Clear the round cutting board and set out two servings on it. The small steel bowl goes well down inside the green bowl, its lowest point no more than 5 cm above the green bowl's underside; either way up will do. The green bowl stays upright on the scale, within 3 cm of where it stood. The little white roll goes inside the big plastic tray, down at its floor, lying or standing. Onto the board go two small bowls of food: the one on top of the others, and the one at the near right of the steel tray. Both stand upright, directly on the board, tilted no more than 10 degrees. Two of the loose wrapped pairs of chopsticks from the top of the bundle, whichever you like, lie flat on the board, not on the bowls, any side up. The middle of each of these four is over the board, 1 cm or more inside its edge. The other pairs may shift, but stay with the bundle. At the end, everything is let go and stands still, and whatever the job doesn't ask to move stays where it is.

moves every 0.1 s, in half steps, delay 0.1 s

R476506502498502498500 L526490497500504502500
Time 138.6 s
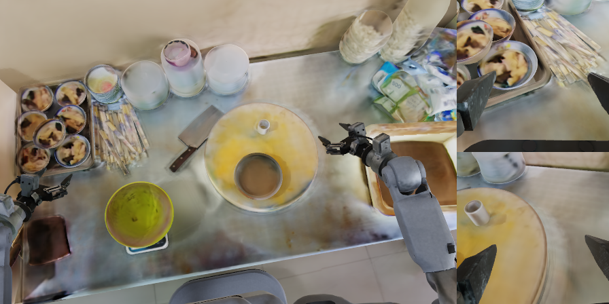C571 R579772360454557568583502555089e633727222 L357768326520561577597496478088e358731178

R453514503494502495500 L553480493500510504500
R424522500491500493495 L593462491501516506500
R415524504491502493494 L618452488503520508500
R405528501489500491493 L636446486503524510500e496476502
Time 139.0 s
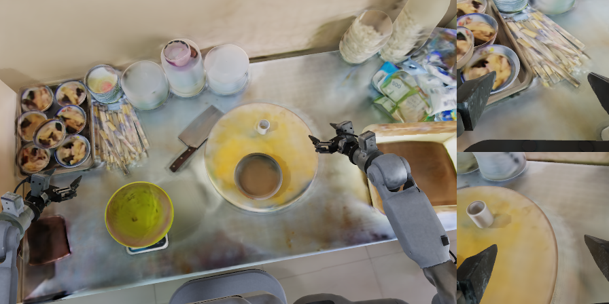C571 R570775362458561567585502552086e632723228 L370764325523563575596499471088e358730178

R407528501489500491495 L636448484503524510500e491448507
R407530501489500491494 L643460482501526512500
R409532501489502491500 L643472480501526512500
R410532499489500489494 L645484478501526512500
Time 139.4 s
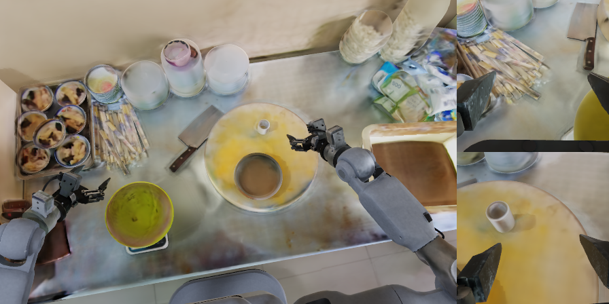C571 R552779363463568563587502549079e629711242 L397754322531563571589507456088e356722180

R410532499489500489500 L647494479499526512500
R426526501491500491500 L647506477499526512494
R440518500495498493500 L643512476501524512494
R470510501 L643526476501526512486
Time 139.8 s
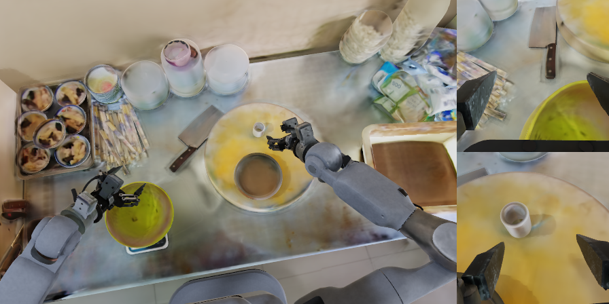C571 R536784364468574559588500548074e622700258 L426752320537565566580514441085e355713191

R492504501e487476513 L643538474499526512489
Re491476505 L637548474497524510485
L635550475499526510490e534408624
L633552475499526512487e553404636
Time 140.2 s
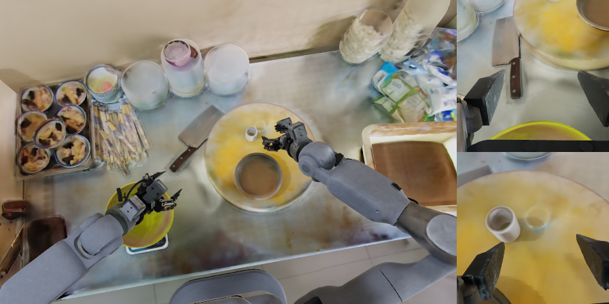C571 R533785364468575558588499548074e619696262 L456759316543568560567520429069e357699212

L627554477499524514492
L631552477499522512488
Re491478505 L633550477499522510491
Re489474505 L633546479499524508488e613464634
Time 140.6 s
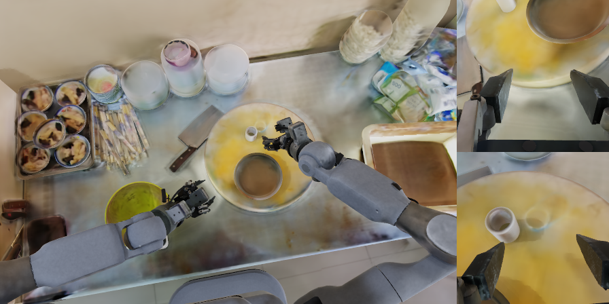C571 R533785364468575558588500548074e619696262 L484769313546572552552526419056e372684241

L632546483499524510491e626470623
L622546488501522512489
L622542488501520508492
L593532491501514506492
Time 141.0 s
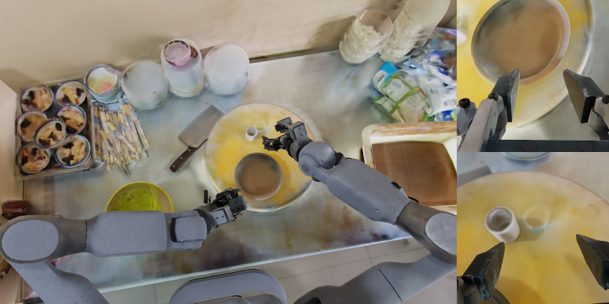C571 R533785364469575558588499548074e618693262 L511779309549575544536529411043e395680265

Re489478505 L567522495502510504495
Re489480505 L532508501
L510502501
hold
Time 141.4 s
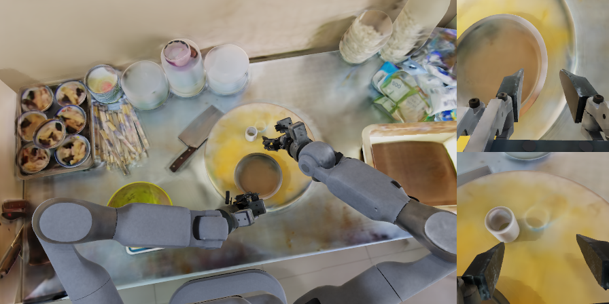C571 R533785364468575558588499548074e617691262 L522783307549576541529530409037e408682273

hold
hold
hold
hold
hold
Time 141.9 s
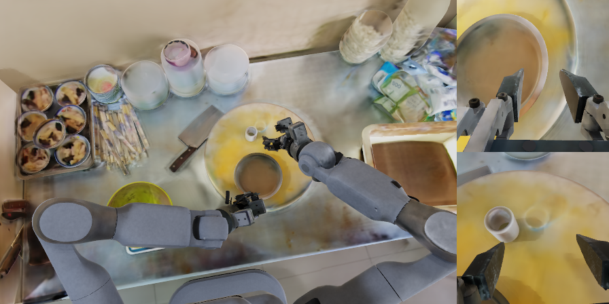C571 R534785364469575559588499548074e617691262 L522783308549576542529530409037e408683274

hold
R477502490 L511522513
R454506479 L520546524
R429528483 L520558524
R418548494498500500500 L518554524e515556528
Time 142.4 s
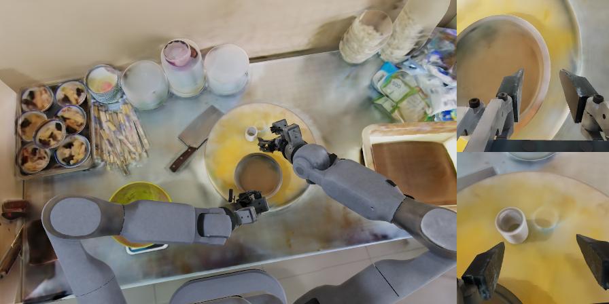C571 R530785362469574559588499547074e615690264 L525786310550576542529530409037e410685276

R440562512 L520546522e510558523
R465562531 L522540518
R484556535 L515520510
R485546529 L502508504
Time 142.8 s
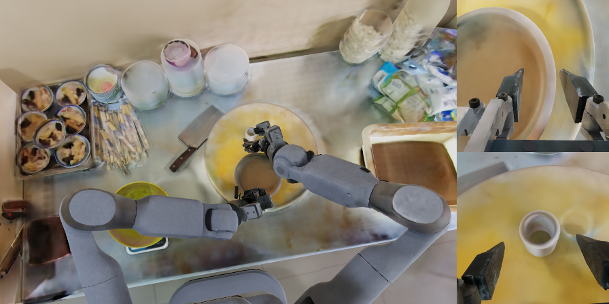C571 R517796366469575559588500547074e604689278 L530796314550576542529530409037e414696281

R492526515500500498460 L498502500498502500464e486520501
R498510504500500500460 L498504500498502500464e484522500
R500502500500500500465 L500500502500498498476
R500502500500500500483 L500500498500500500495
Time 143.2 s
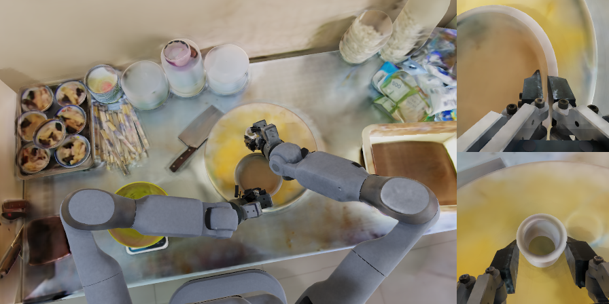C571 R516801369469575559588499547043e600691282 L530796315550576541529530409006e413698282

R500502500500500500487 L499506494498502502495
R500502500500500500487 L499506494498500502495
R506474503500500500487 L493478493
R512448503 L489452493e476474483
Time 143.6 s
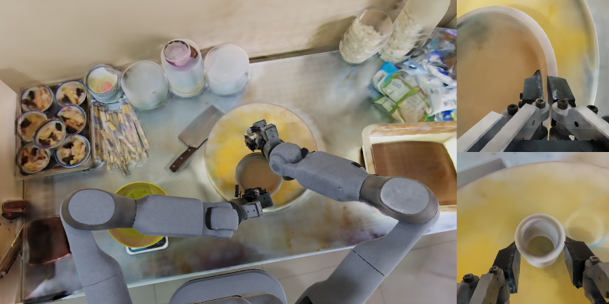C571 R516800369469575558588499547042e600691281 L530796315550576541529530409006e413697281

R509430507 L488434499
R508432505 L493428505
R502458504 L497452506
R498482502 L501478508e499482492
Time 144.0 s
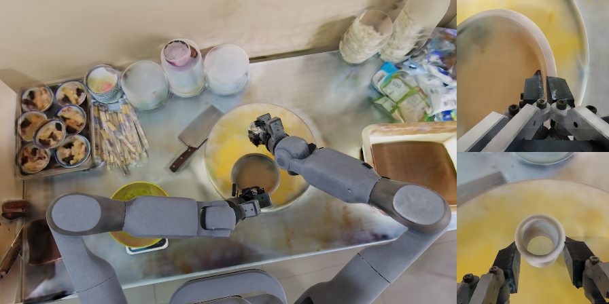C571 R518790370469575559588499547042e603687277 L527786313549577540529529409005e409692278

L501492506e502488496
L501492506
L501492506
L501492506
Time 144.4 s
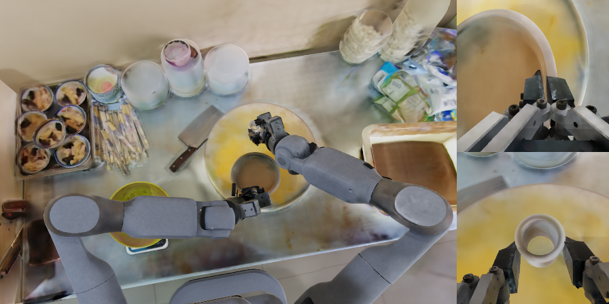C571 R518788370469575559588499547042e604687276 L527785313549577540529529409005e409690277

L501492506
L502494504
L502496504
hold
hold
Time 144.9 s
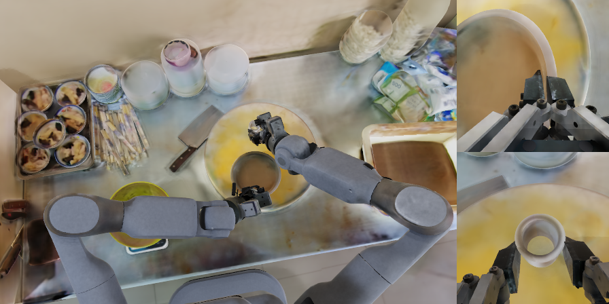C571 R518788370469575559588499547042e605687275 L527785314549577541529530409005e408689277

hold
R525494494500506500490 L481482494
R550486487500512500490 L461466484
R587476477500522500490 L431450465494500499496
R610470469500530500490 L413440449488500499496e418424411
R620464466500532500490 L399436442484496498496e415418387
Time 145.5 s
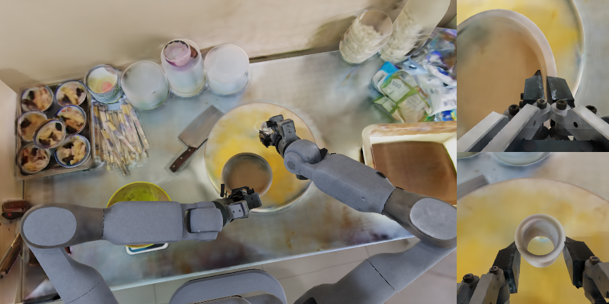C571 R531785366477575562593499536042e612689267 L517777310550578539530526408005e397684268

R620462464500532502490 L394442437480496498496
R622462464502532502490 L390448435476494498496
R624464464502532502490 L390450435474492497496e422466357
R622468462502532502490 L390454439474494497496e436472353
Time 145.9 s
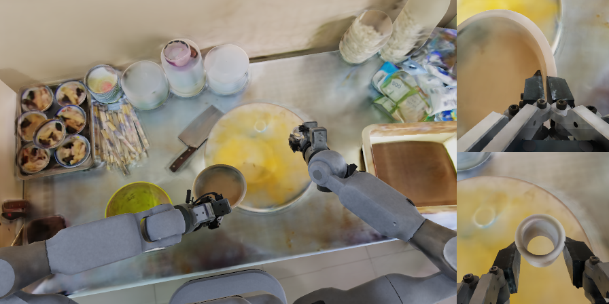C571 R557779359492576565599498514042e625700249 L495765297551582527533510406005e378675243

R622470464504530502490 L380456450474492497496
R620476464502528504490 L376462457472490497496
R622476464504528504490 L377466463472490495496e464522382
R624478464504528504490 L374472473472490495496e489494394
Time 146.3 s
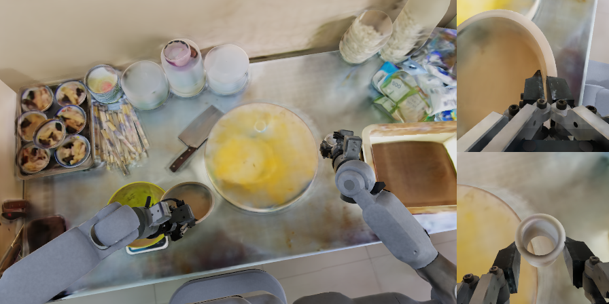C571 R583774351506576565600499493042e632722230 L470757285552585512537490407005e365677215

R639488456500528500490 L365476480472490497496
R652498449498528498490e503468408 L373484485474488497496
R660500446498530498490e499464409 L383492486474488495496e505494454
R654500447498528496490 L426532493482492496496e507486487
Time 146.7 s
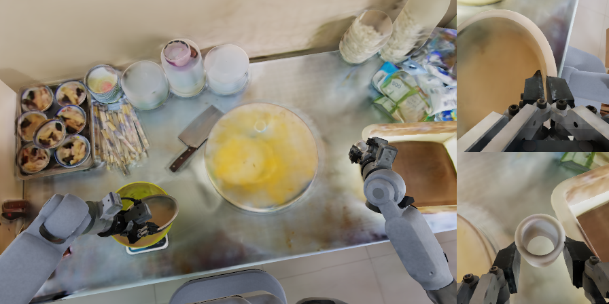C571 R603771345513575565598501479042e633724216 L447754280553585499540474412005e363677200

R642498452498526498490 L463572504492494499496
R640500452498526500490 L486584497494498499496
R639500454498526498490 L494578495e509484531
R637518456498526498490 L497564494e517468530
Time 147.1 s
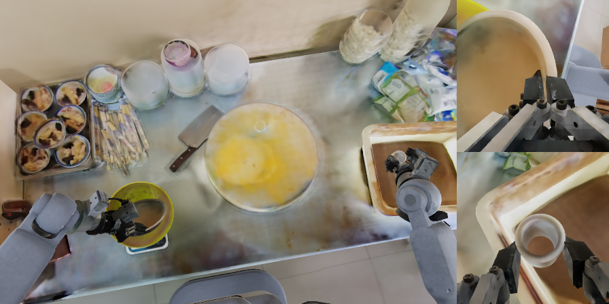C571 R635771335527575561591500459042e632718201 L437766281555584495543468416005e364677201

R633536459500524500490 L493556489
R601580472498518500490e497480490 L495548487
R572614483498514500490e501482508 L497544488e508488521
R537632490494506499490 L501538488e512484521
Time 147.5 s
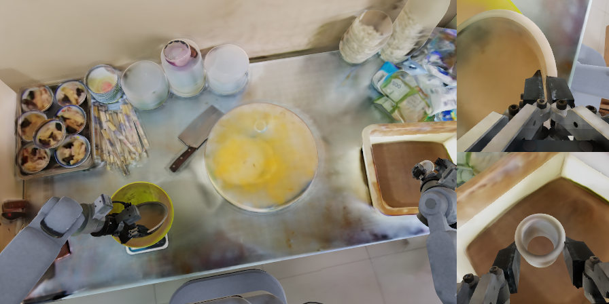C571 R658780330536574557585501447042e631715197 L436776281554584495543467416005e365674205

R519628496 L499536486
R506598501 L501522488
R506570497 L501510490
R506550499e503516512 L501504494e509486507
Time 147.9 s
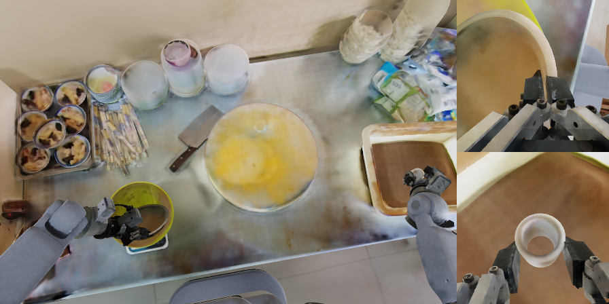C571 R661800330536575556584500445042e632714202 L435781280554584495543467416005e366673208

R504544498e503518510 L501504494e511482509
R502538502 L498502496
R502534502 L500502496
R502522498
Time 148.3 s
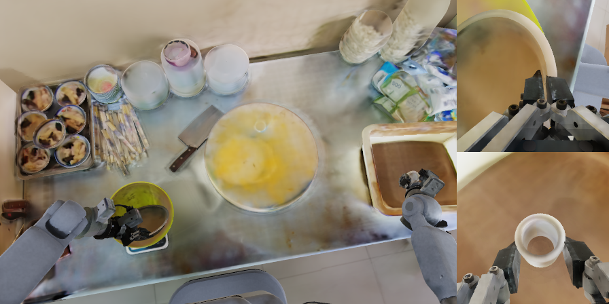C571 R662810330537575555584500445042e632716205 L435782279554584494543467416005e367671208

R502510498
R504502500500500500525 L500502498500500500514
R504502500500500500525 L500502498500500502513
R504502498500500498520 L500500500500500502511e507488507
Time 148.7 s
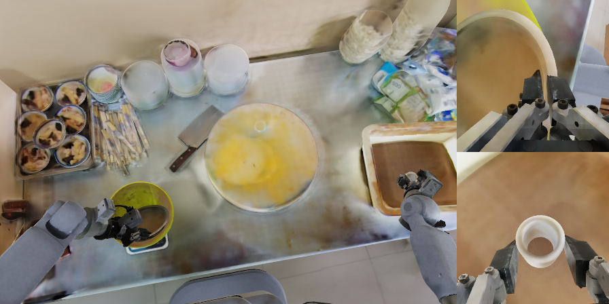C571 R662811330536575555584500445053e633716206 L435782279554584494543466416010e367671209

R502502498500500498507 Le508490505
hold
hold
hold
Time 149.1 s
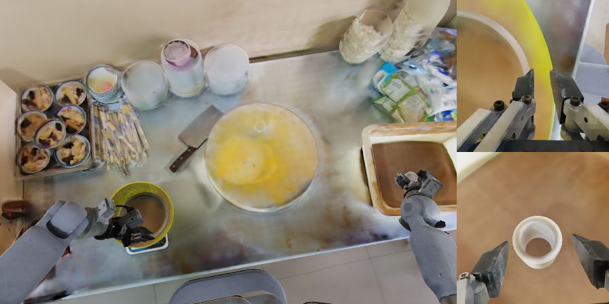C571 R662812330537575555584499445066e633716206 L436782279554584494543466416017e368670209

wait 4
R498478496 L497474508
R495458491 L492446517
R491420489 L469420547504492504500
R485398486 L451406569507484507500
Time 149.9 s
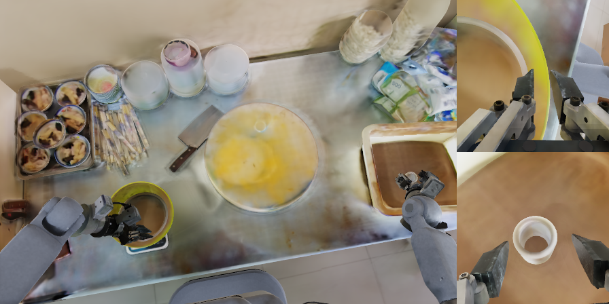C571 R661807328537576554584498445066e632716203 L434775281554584494544466417017e370667207

R487378491 L429414589513474511500
R487372491 L414426596513466515500e544448484
R490374495 L406440597512462517500e553442497
R492382497e494482481 L397450600514460520500
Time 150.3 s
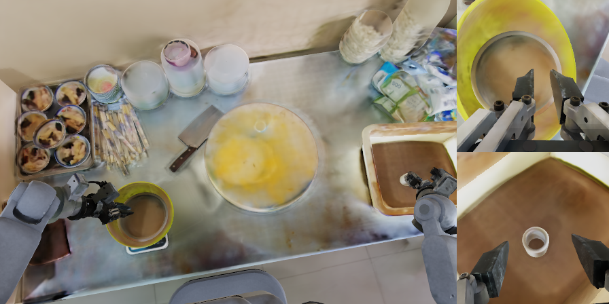C571 R659788324537576554584498445066e630717195 L422760295548587507559473424017e375660204

R496410500e497474490 L398472598512460519500
R500438496 L397490602512460519500e534470538
R500470496 L401514601512460517500e537474556
R502488498 L396530596510460519500
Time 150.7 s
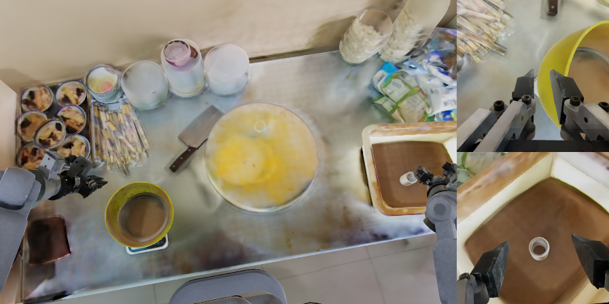C571 R657770324537575555584499445066e629713192 L401752316531591528582490443017e383653207

L400546590508462517506
L408552591511464515506
L413558590511464515506e521512591
L413562590509464515500e528516601
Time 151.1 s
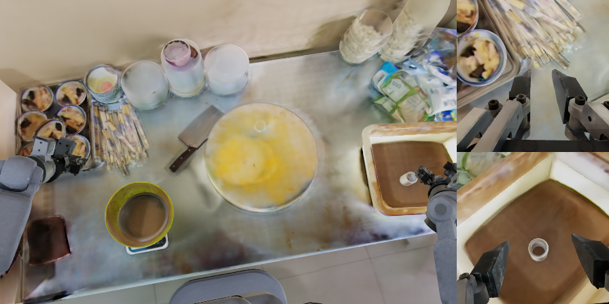C571 R657769324537575555584499445066e629713192 L379759335509590542595505469021e384654220

L407564587508464519505
L407566587508464517500
Re500490500 L419562588509466515500
Re500490500 L419558588511468515500
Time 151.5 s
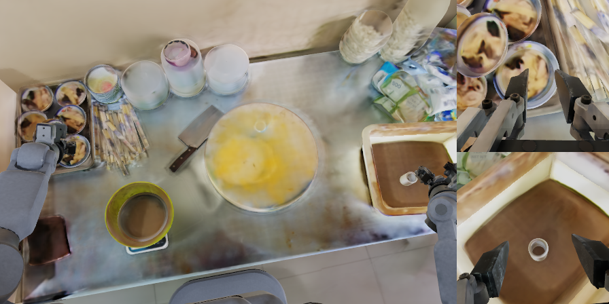C571 R657768323537575555584499445066e629713192 L358772354482586548598520501027e389661242

L439544566507476511500
L457532548505482509500
L477514528504492504500
L497508510
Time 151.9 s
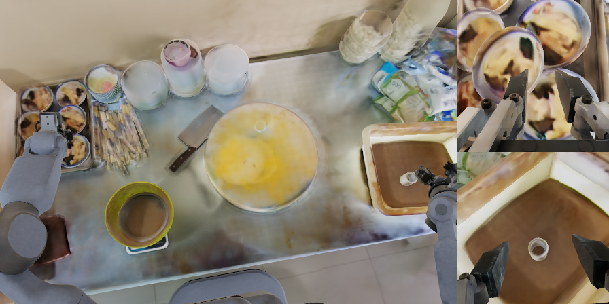C571 R657768323537575555584499445066e629712192 L347780365468582548595527518027e390671255

hold
hold
hold
L497520506500500502500
L493538511502500502500
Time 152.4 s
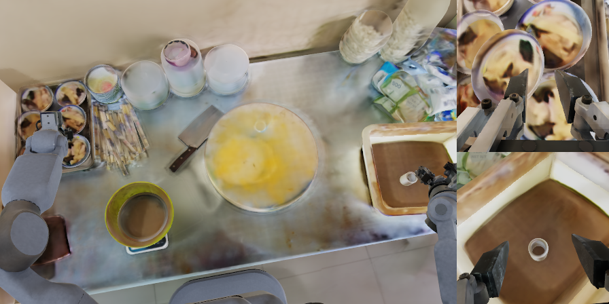C571 R657768323537575555584499445066e629712192 L347780366468581548595527518027e391672256

L490550515502500502500
L488550519502500504500
L488542519
L490536517
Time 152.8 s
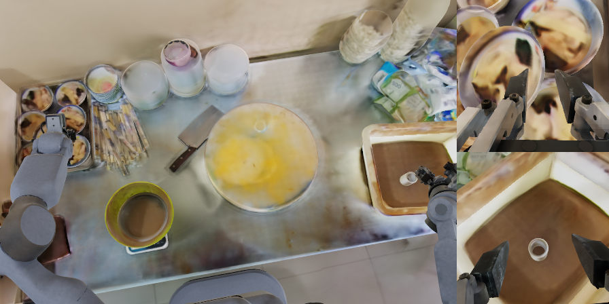C571 R657768323537575555584499445066e629712192 L344790369466580549594528519027e390679261

L490528519
L492526519
L497514514502500500473
L499504506502500500473
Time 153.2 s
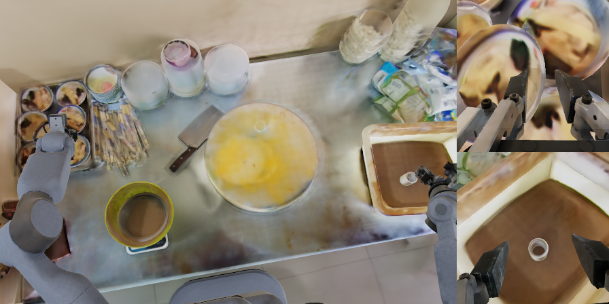C571 R657768323537575555584499445066e629712192 L342796372466580549594529519022e390685265

L502498502500500500483
L504502500500500500495
L504502500500500500495
L504502500500502500495
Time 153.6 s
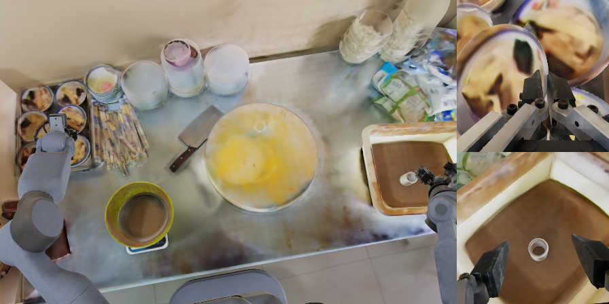C571 R657768323537575555584499445066e629712192 L342796373465579550594529519006e391686265

L504486500500502504495
L502468500501500510495
L502450502504500519495
L502440504506500523495
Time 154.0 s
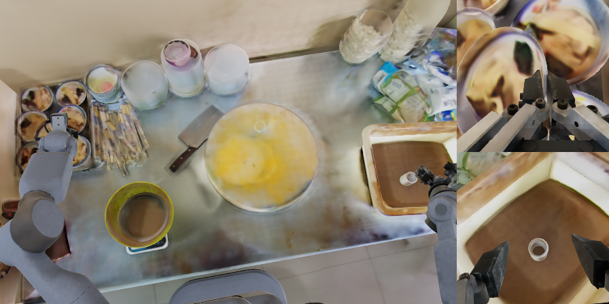C571 R657768323537575555584499445066e629712192 L343794373463579550593532519006e391684265

L504450504504502519495
L504460504504502517495e507480493
L498476500503500510495
L502490502
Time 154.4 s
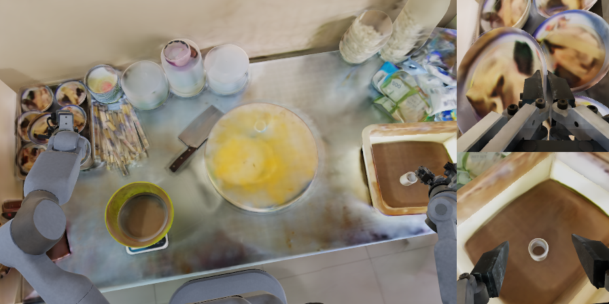C571 R657768323537575555584499445066e629712192 L344784373453571552588544519006e395678264

L494492501
L494492503
L494492503
L494492503
L494492503
L496494502
L498496502
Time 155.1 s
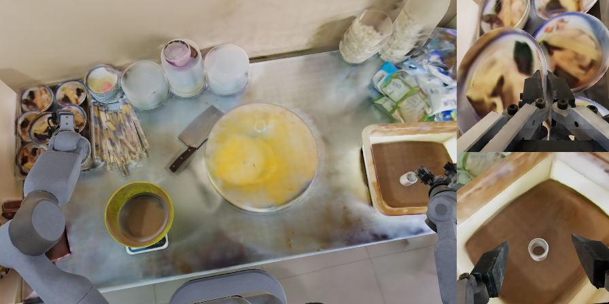C571 R657768323537575555584499445066e629712192 L344783373452570553587544520006e395678264

hold
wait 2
L525494507498500502495
L549490513496502502495
L595486520496512502495
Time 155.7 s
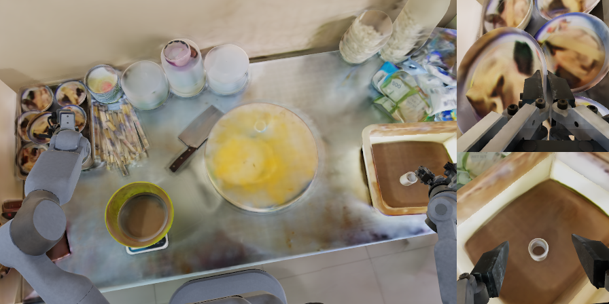C571 R657768323537575555584499445066e629712192 L346782374451570552587546520006e396677264

L615488514496518504495
L628498503496528504495
L631502495498534504495e504476484
L628508485496536502495e492480481
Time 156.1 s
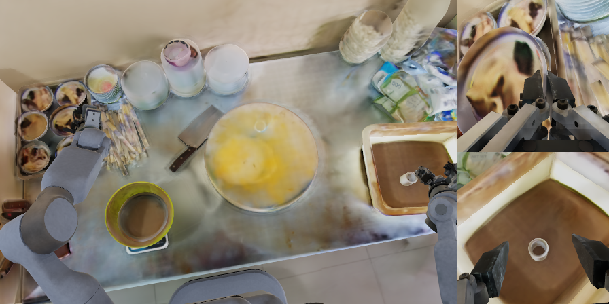C571 R657768323537575555584499445066e629712192 L368779377457570558587549505006e402672265

L632512485496538500495
L628508485498538502495
L630508483498538502495
L630508483496538502495e499494494
